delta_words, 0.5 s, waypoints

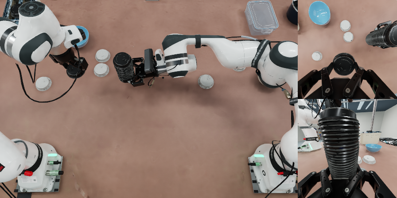R -135 953 507, -97 26 -1, -1 1 100, 84. L -327 812 457, 2 100 2, 96 -1 -27, 77. Camera 1034, -1 93 36, 100 1 0

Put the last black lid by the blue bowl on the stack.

R right 0 close 11 L right 135 up 37 away 35 tipnear 1 ccw 1 tipleft 1 close 40
